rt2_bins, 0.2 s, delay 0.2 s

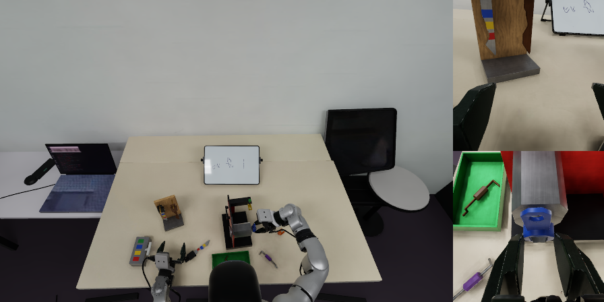R 321 -115 102, -5 75 -66, 100 8 2, 26. L 290 230 58, 98 -17 -9, -16 -98 8, 82. Camera -55 12 1009, 67 -2 -75, -5 -100 -2

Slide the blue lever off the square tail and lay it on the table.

0 128 124 128 128 128 128 255 128 128 128 128 128 128 0
